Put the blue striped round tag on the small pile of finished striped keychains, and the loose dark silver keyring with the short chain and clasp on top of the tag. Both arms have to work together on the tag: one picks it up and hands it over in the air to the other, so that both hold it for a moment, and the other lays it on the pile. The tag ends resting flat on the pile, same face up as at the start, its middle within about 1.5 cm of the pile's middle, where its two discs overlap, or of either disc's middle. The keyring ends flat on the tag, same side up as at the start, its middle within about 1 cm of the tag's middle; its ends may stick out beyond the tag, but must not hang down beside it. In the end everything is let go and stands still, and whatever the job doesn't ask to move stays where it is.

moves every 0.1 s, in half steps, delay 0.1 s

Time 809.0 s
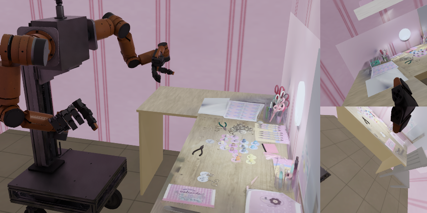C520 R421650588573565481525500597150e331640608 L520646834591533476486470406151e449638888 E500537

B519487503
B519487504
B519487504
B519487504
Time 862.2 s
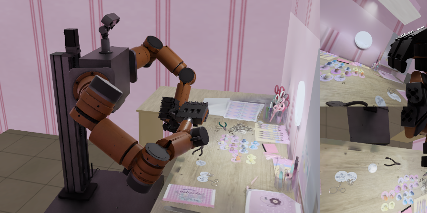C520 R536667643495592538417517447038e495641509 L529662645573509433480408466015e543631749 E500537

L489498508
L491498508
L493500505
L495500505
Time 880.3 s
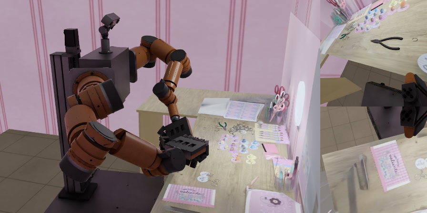C520 R524681568486597518405491471050e455605472 L529708639528589536565510424050e530600729 E500537

L498502523e502486502
L502500522e503486504
R500496500 L500496522
L502500522
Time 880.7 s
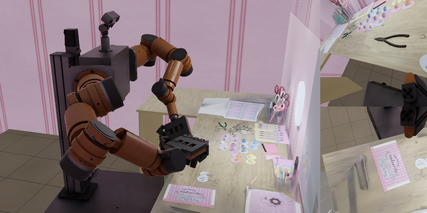C520 R524680568486597518405491471050e455604472 L529708643528589537565511425050e531599730 E500537

R500504500 L504500524
R500504500 L504498524500498500500e533512525
L504498522e535518529
L502502524
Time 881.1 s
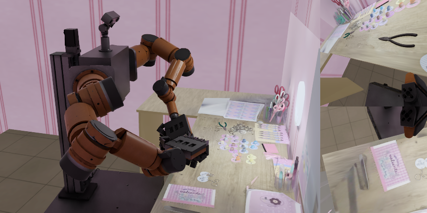C520 R525681568486597518405491471050e455604472 L529708648529588537565510425050e536599733 E500537

L504502526
L506500525502498500500
L508498525e529514528
L508498525e534520533
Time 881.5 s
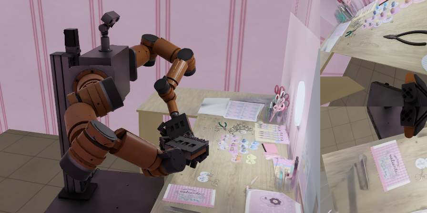C520 R525681567486597518405491471050e455605472 L530708653528588538566511426050e540600737 E500537

L506502525
L508502525
L508500525500498500500
L506500525
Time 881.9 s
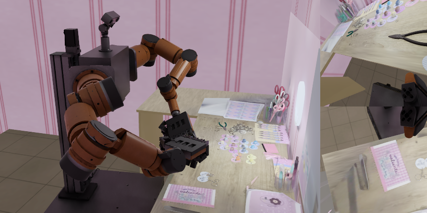C520 R525681567486597518405491471050e455605472 L532708658527588538567511426050e545603743 E500537

L506500523
L508500525e518508525
L509500527e521510527
L507500529500496502500
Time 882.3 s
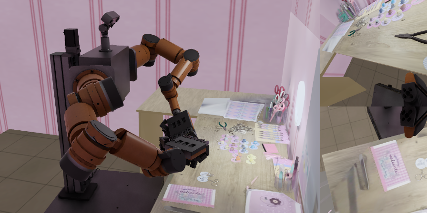C520 R525681567486597518405491471050e455605472 L533708664528588538567511426050e548603747 E500537

L506500525
L506500523
L507500527
L509500529
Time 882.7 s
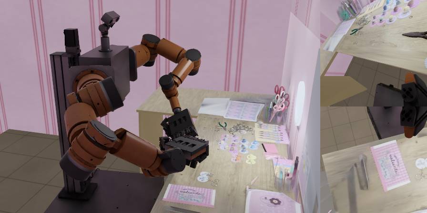C520 R524681567486597518405491471050e455605472 L535708669526589538568511427050e551603751 E500537

L509500527
L509500527
L507502527500498500500e514510526
L507502527e515510528
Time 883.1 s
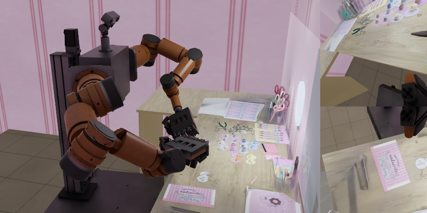C520 R524681567486597518405491471050e455605472 L536708675527589538568511427050e554603755 E500537

L507500529
L509500529
L509500527500498500500
L506500525
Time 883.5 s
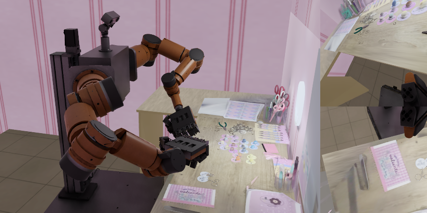C520 R524681567486597518405491471050e455605472 L538708681526589538569511428050e557604760 E500537

L506500523
L506500521
L505500519
L505500517500498500500
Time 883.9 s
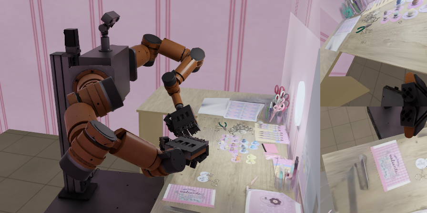C520 R524681567486597518405491471050e455605472 L539708685526589538569511428050e558604764 E500537

L505500515
L502500514
L504500512
L503500508
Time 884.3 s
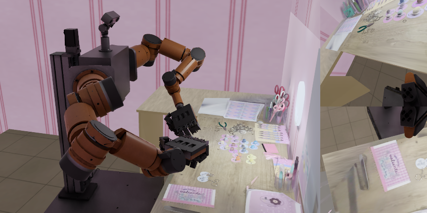C520 R524681567486597518405491471050e455605472 L540708688526589538569511429050e559604767 E500537

L501500508
L502500510
L502500510
L501500508
